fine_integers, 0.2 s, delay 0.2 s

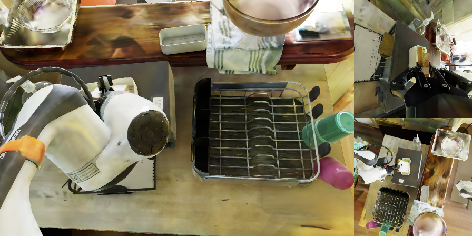R 610 83 292, 51 55 -66, 73 14 67, 24. Camera 305 -191 871, 40 12 -91, 7 -99 -10
61049,8267,29181,15573,22815,12327,2407

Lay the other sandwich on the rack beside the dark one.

58210,8056,34836,15565,22789,12654,1
